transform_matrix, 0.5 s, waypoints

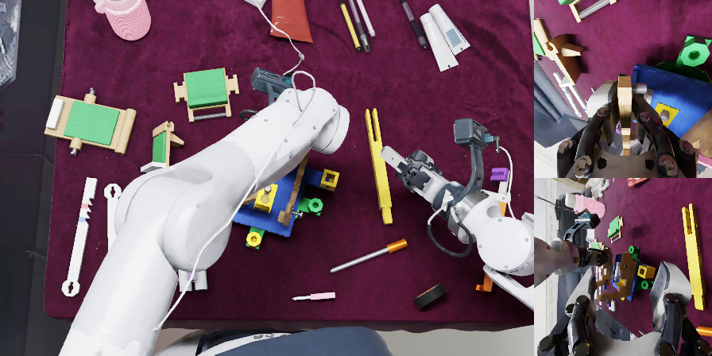R 435 -183 197, 67 60 -44, 2 -61 -80, 69. L 474 65 89, 8 41 -91, -15 -90 -42, 11. Camera 118 21 1326, 24 0 -97, 2 -100 0
right matrix: 0.741 0.017 0.671 0.435 -0.527 -0.606 0.597 -0.183 0.417 -0.796 -0.440 0.197; gripper: 0.069
left matrix: 0.985 -0.152 0.078 0.474 -0.171 -0.896 0.410 0.065 0.007 -0.418 -0.909 0.089; gripper: 0.011

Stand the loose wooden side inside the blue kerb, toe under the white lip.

right matrix: 0.741 0.017 0.671 0.435 -0.527 -0.605 0.597 -0.183 0.416 -0.796 -0.440 0.198; gripper: 0.070
left matrix: 0.985 -0.155 0.070 0.474 -0.170 -0.892 0.418 0.067 -0.002 -0.424 -0.906 0.087; gripper: 0.000
